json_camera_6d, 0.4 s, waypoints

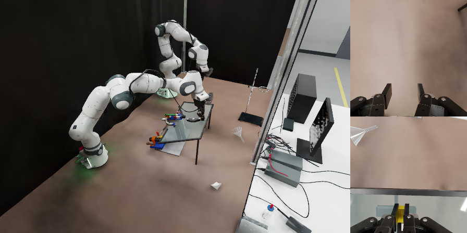R 197 11 1416, 24 84 49, -32 54 -78, 12. L 216 -275 1782, -3 78 63, -48 54 -69, 45. Camera 1122, 0 -80 -60
{"right": {"position": [0.197, 0.011, 1.416], "rotation": [0.917, -0.029, -0.397, -0.320, 0.541, -0.778], "gripper": 0.012}, "left": {"position": [0.216, -0.275, 1.782], "rotation": [0.878, 0.321, -0.355, -0.478, 0.540, -0.693], "gripper": 0.045}}

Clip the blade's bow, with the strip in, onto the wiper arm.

{"right": {"position": [0.177, -0.028, 1.378], "rotation": [0.839, 0.132, -0.528, -0.509, 0.531, -0.677], "gripper": 0.000}, "left": {"position": [0.139, -0.253, 1.712], "rotation": [0.656, 0.493, -0.571, -0.734, 0.593, -0.331], "gripper": 0.046}}
